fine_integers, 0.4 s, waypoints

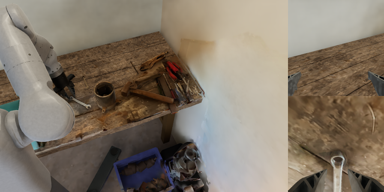R 370 -216 20, -25 -20 -95, 62 -79 0, 25. L 260 499 221, 84 -48 -26, -50 -87 -1, 83. Camera -357 -321 846, 57 -22 -79, -37 -93 0
37007,-21576,1996,28333,9817,-4650,2458,25986,49948,22146,21964,-5971,16821,8260

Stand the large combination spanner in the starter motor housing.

36638,-21926,1510,28208,9912,-4812,2432,25986,49948,22145,21964,-5971,16821,8260
